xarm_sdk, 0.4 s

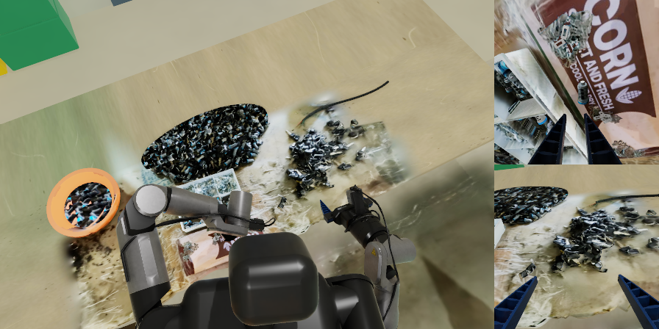R 342 -308 139, 78 24 -57, 26 -96 -4, 101. L 311 79 50, 16 16 -97, -98 16 -13, 21. Camera 13 6 1215, 41 -2 -91, -10 -99 -2
right.set_servo_cartesian([341.6, -308.4, 138.8, -175.7, -54.9, 11.5])
right.set_gripper_position(850)
left.set_servo_cartesian([310.6, 78.5, 49.7, -172.1, 10.7, -97.9])
left.set_gripper_position(178)

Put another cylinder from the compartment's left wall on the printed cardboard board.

left.set_servo_cartesian([376.2, 128.8, 65.3, -185.2, 7.6, -105.1])
left.set_gripper_position(176)
